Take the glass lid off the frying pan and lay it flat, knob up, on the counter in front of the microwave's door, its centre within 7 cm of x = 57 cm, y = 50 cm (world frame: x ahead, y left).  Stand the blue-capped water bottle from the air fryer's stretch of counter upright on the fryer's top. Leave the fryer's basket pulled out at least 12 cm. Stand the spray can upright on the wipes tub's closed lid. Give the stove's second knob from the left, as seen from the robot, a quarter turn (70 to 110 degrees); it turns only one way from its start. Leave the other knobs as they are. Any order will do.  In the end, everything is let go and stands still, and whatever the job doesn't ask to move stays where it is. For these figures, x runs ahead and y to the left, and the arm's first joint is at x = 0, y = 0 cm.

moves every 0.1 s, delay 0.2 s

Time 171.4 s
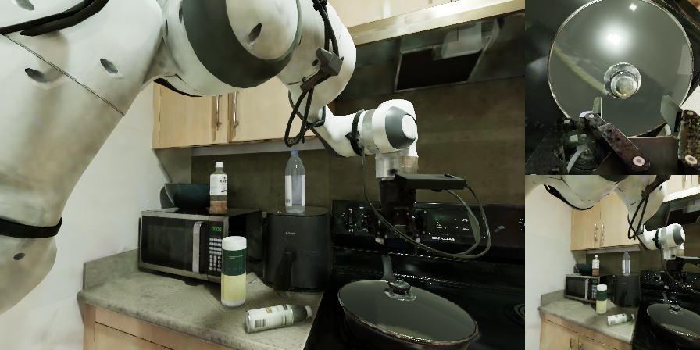C498 R578540389500600499401500484069e485460314

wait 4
R499509500
R499518501
R499531501
R500541501
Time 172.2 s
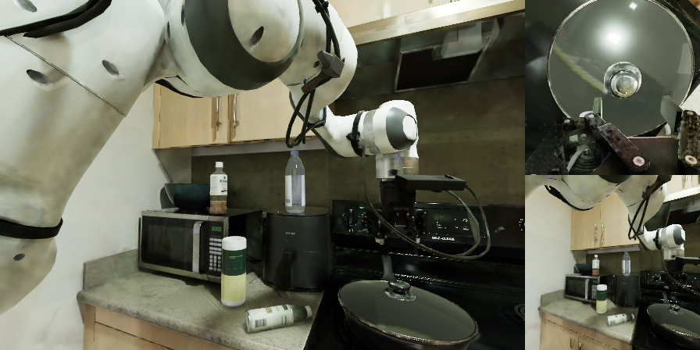C498 R578541389499600500401499484069e486461314

R501547501
R501549499
R502541497500500497500
R502533496500501496500
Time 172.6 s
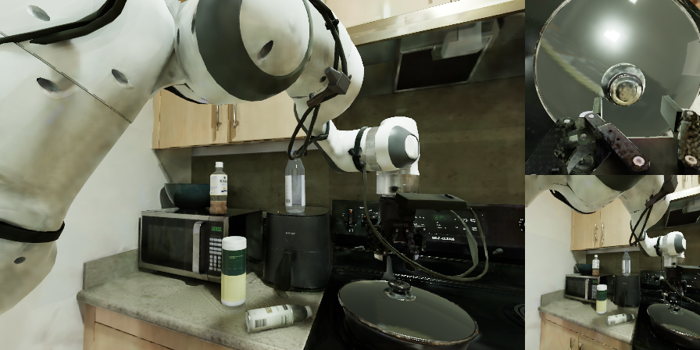C498 R577551390497600500402497483069e488463314

R502519496499501496500
R502509496499501496500
R502503496499501496500
R502501496499501496500
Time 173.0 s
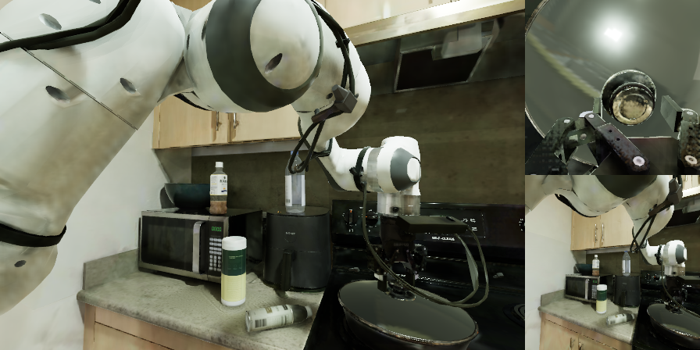C498 R577561390496600501402497482069e490465314

R502501496499501496500
R502501496499501496500
R501501495499502497500
R499500495
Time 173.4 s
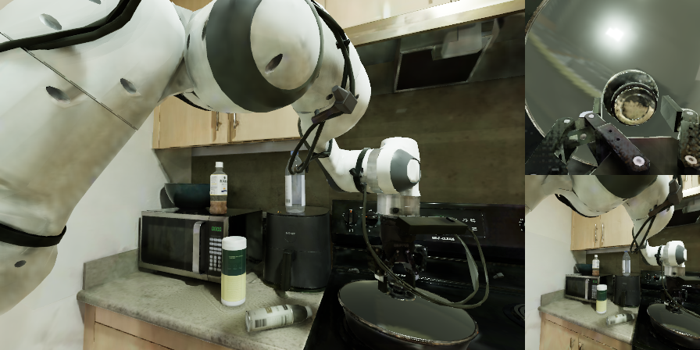C498 R578561391498600501402498482069e490465314

R498498496
R498497498
R498497500
hold
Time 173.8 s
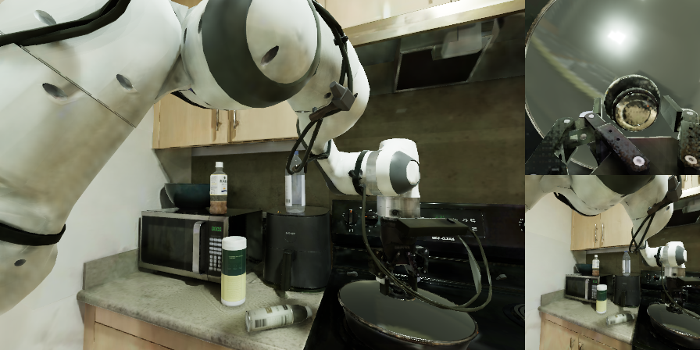C498 R578562389499600501401500483069e490465314

hold
R501502501
R501502501
R501501501
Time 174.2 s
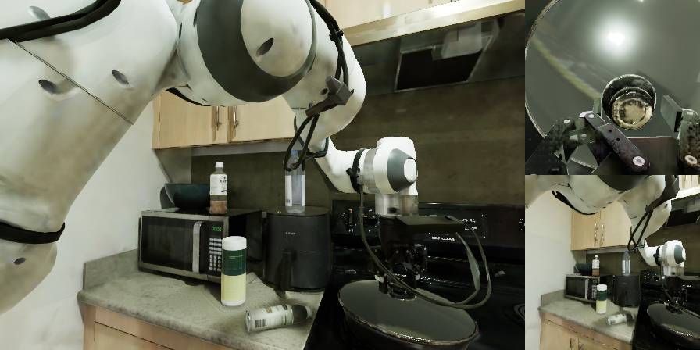C498 R577561389500600500401500483069e489464314

R501501502
R501501502
R501501502
R501501502
R501501502
R501501502
R501501502
R501501502
R501501502
R501501501500500501460
R501500501500500500460
R501500501500500500460
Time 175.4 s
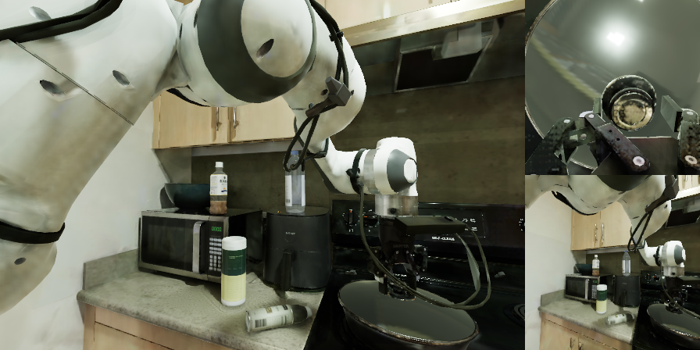C498 R577561389500600500401500483068e489464314

R501499501500500500460
R500501500500500501460
R499503499499500501460
R499503499499500501460
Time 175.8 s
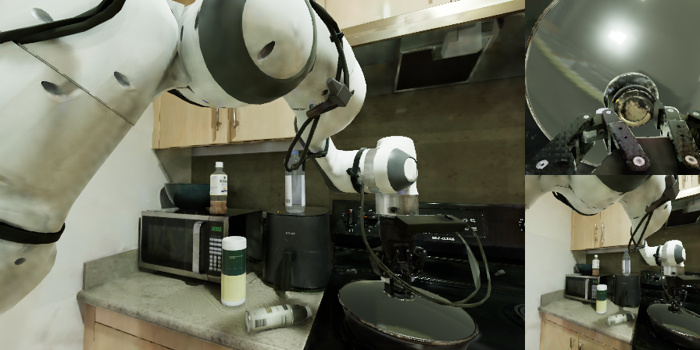C498 R578561390501600500401501483041e489464314

R499503499499500501460
R499503499
R499503499
R499503499
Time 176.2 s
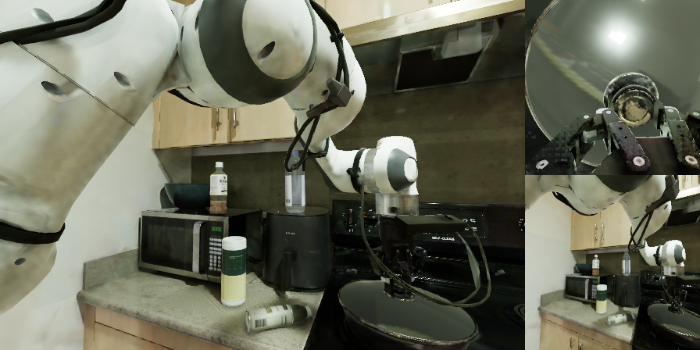C498 R578561390500600500401500483041e489464314

R499503499
R499491499
R499479499
R497464500
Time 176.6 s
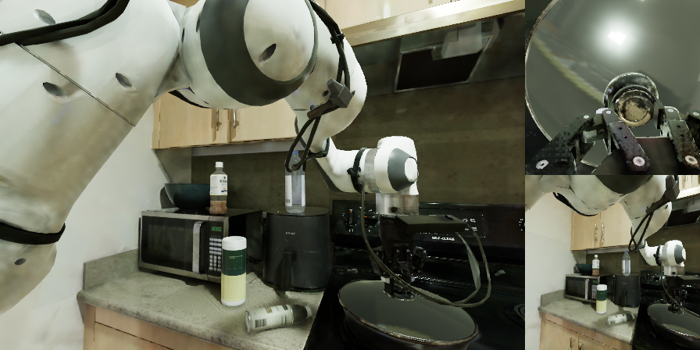C498 R578561390500600500401500484041e489464314

R495450501
R484440507
R471433513
R447429521
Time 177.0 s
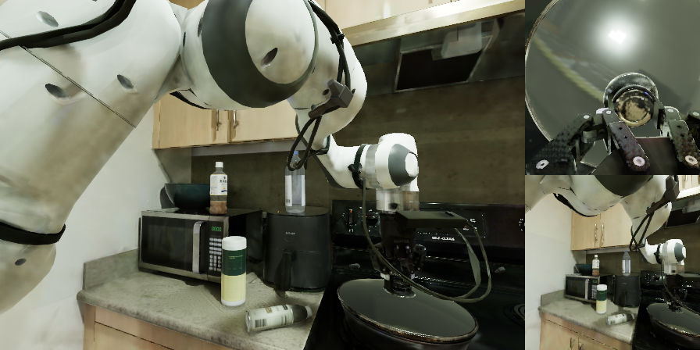C498 R577558389498600498401498484041e489464315

R427428526
R409432529
R399437527500500497490
R395444524499501497490
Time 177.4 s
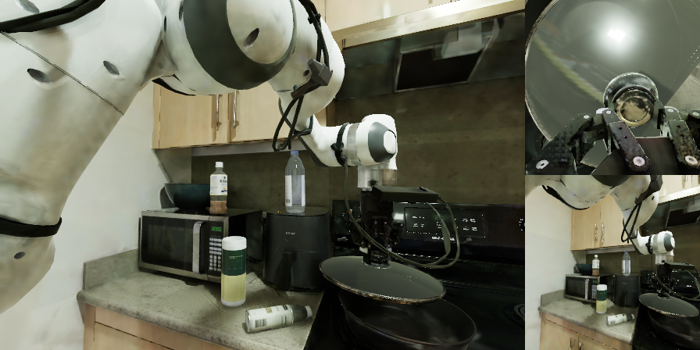C498 R565544398497600500402497483041e482458315

R396449521499501496490
R398454519499501496490
R399457519500502496490
R400460519500502496490
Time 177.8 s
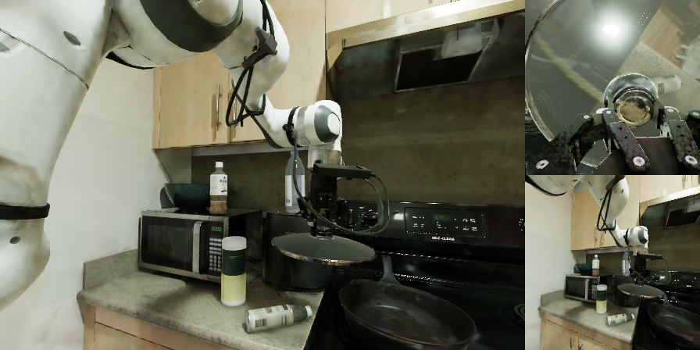C498 R535532412496600500402496481041e467449316

R401462519500502495490
R401465519500502495490
R401468519500502496490
R401472517501502496490
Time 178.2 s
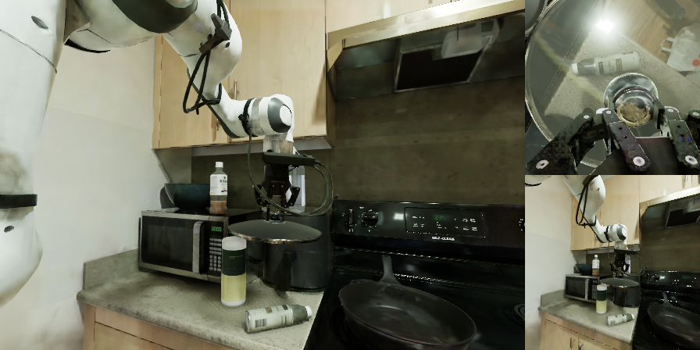C498 R504524422496600500402496481041e454444315

R401475516501502496490
R401481513501502496490
R400486511501502496490
R401495506501502497490
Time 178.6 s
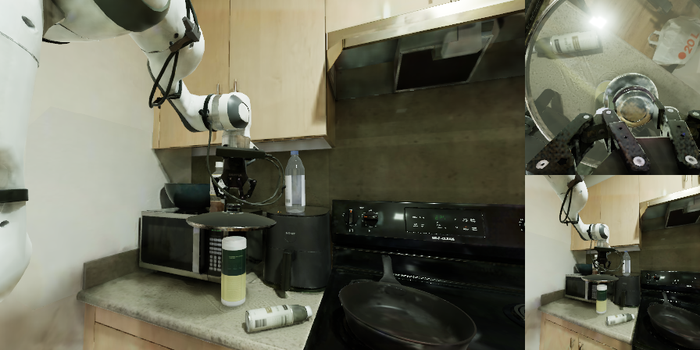C498 R473519431497600499402497481041e445442316

R402502502501502497490
R405513504502503497490
R408521508503503496490
R414532520503502496490
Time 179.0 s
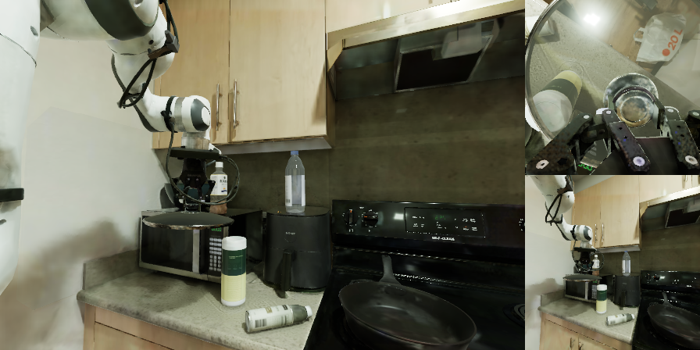C498 R440521435497600497402496481041e440442317

R419540531503501497490e507518543
R427548546503501499490e512531562
R433553558503501501490
R441558569503502501490
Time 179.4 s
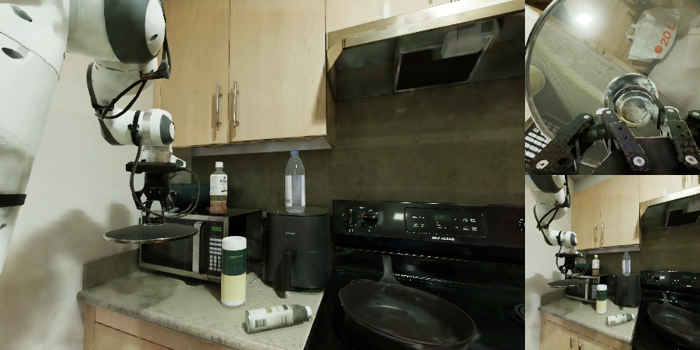C498 R412532438501600498402500482041e439445325

R448559575502502502490
R457562575502502502490
R462563572503502502490
R470555559503502501490
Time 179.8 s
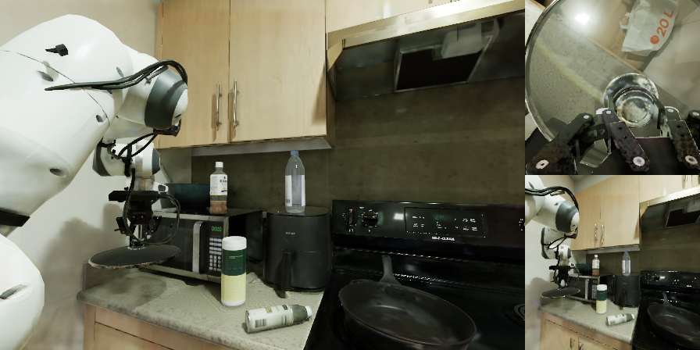C498 R394554453501600497402501481041e440460347

R477546548504501501490
R485529536504501501490
R492515528505501501490
R496502522505501501490
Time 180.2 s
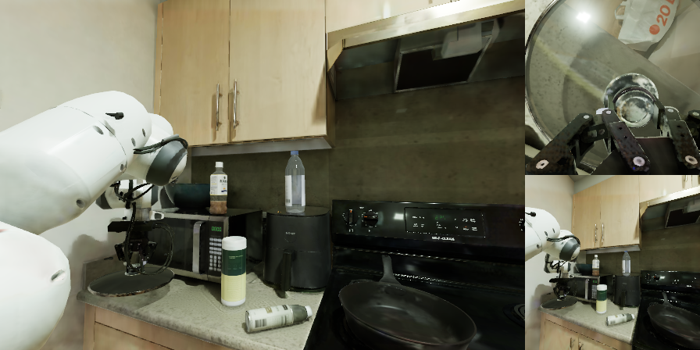C498 R385580465501600495402500482041e435480364

R499494518505501500490e492501500
R499491515505501500490e493496498
R498490513505500500490
R496491510505500501490
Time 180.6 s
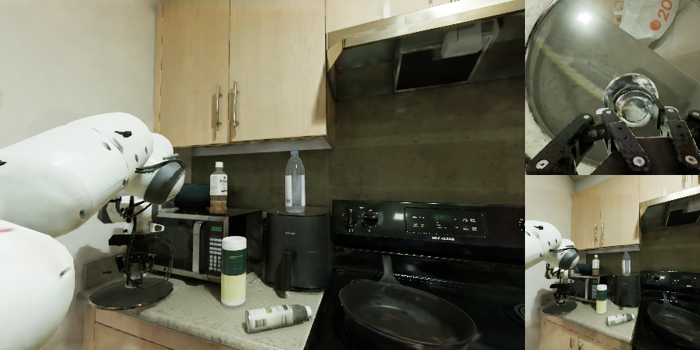C498 R384590469500600495402499483041e433488368

R496494508504500501490
R498499506503500501490
R498504506503500501490
R498503506503500501490
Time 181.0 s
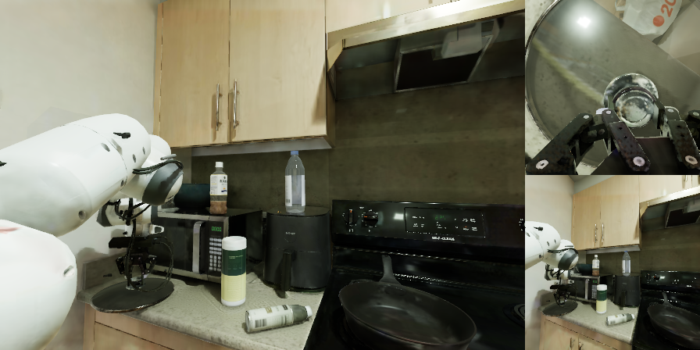C498 R384591470501600497402500483041e432489368

R498503506503500501490
R498503506503500501490
R498503506503500501490
R498503506
R498503506
R498503506
R498503506
R498503506503500501530
R498503506503500501530
R498503506503500501530
R498502504502500501522
R498500502501500501514
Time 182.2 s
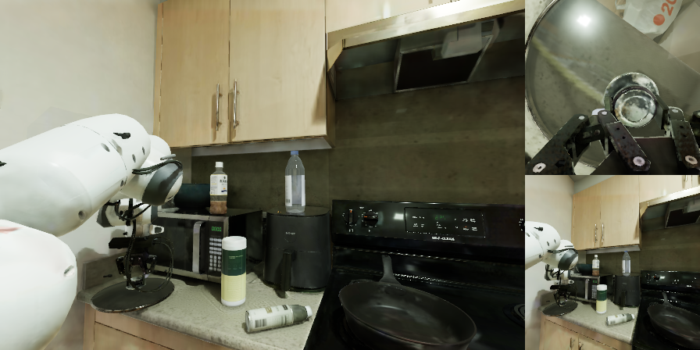C498 R384591471501600498402500483052e432490368

R498498500501500501505
R499496500
R500496499
R500496498
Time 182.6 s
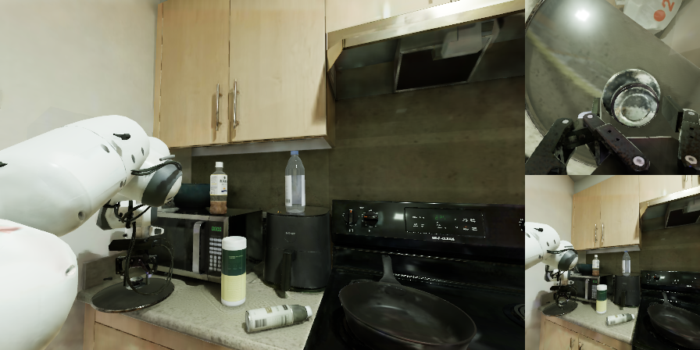C498 R383593472500600500402500483071e431490368

R500496498
R501496498
R501496498
R501497498
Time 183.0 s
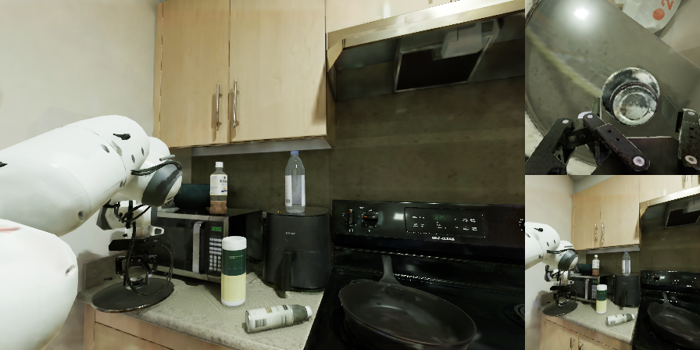C498 R383593472500600500401500483071e431490368

R502487498
R502477498
R503467498
R503460496
R509461490498501499500
R514464485496501499500
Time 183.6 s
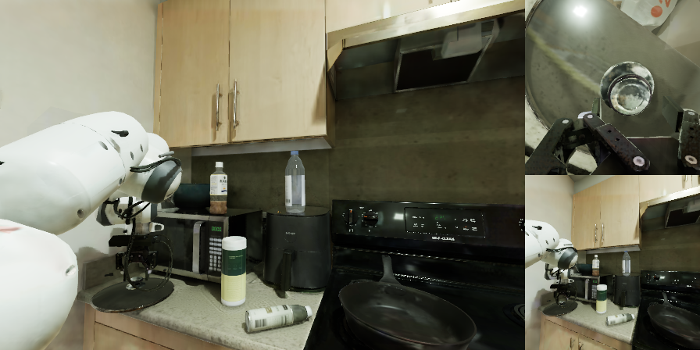C498 R382588473499600502401499484071e431488367

R528468475495504500500
R539469467494506500500
R555470456493509500500
R566469446492511500500
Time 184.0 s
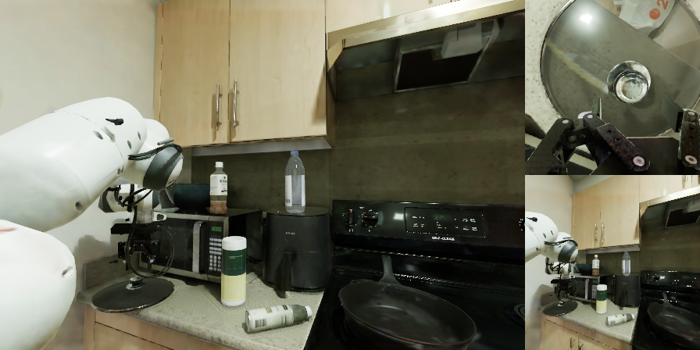C498 R386578471499600500401499486071e434481364

R573469438491513500500
R575470433491513500500e524443446
R575472431491513499500e516446444
R573474431491513499500
